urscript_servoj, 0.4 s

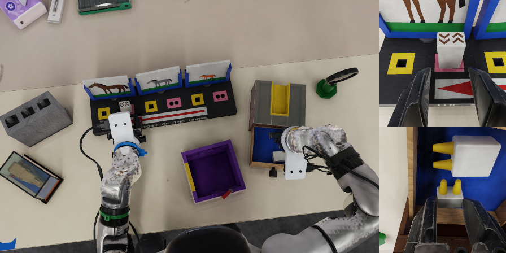R joints -55 -79 56 3 -57 -56 37, 280 -241 30, 26 0 -96, 4 100 1, 24. L joints -23 12 -2 -19 -31 61 28, 370 143 52, 86 4 -51, 5 -100 0, 37. Camera 70 17 958, 28 -3 -96, -11 -99 0
servoj([-0.9613, -1.3712, 0.9748, 0.0579, -0.9949, -0.9766, 0.6463]) # right
rq_move(179) # right
servoj([-0.4029, 0.2139, -0.0311, -0.3298, -0.5439, 1.0632, 0.4935]) # left
rq_move(138) # left

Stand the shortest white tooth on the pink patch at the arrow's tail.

servoj([-1.0503, -1.4423, 0.9638, 0.0348, -0.8486, -1.0678, 0.7390]) # right
rq_move(255) # right
rq_move(136) # left
